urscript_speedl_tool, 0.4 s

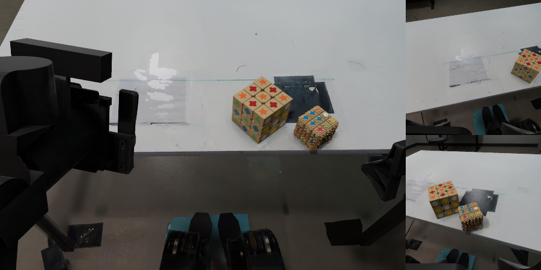R 305 501 300, -32 39 86, 94 6 32, 73. L -140 390 281, 15 52 84, 98 4 -20, 73. Camera 629, -1 81 59, 100 1 0

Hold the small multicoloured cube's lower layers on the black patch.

speedl(in_tool([-0.079, 0.040, 0.082, 0.30, 0.33, -0.11]), a=5) # right
rq_move(3) # right
speedl(in_tool([0.037, 0.053, 0.062, -0.16, 0.16, 0.16]), a=5) # left
rq_move(3) # left
